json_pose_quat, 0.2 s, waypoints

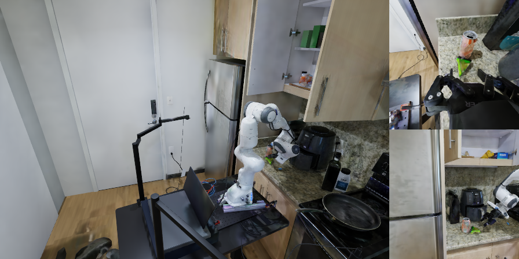R 419 155 92, 24 73 -64, 95 -32 -1, 75. Camera -820 -911 1013, 38 83 -41, 91 -41 0
{"arm": {"position": [0.419, 0.155, 0.092], "rotation": [0.249, -0.737, -0.528, -0.341], "gripper": 0.075}}

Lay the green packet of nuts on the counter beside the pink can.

{"arm": {"position": [0.420, 0.157, 0.090], "rotation": [0.246, -0.737, -0.529, -0.342], "gripper": 0.074}}
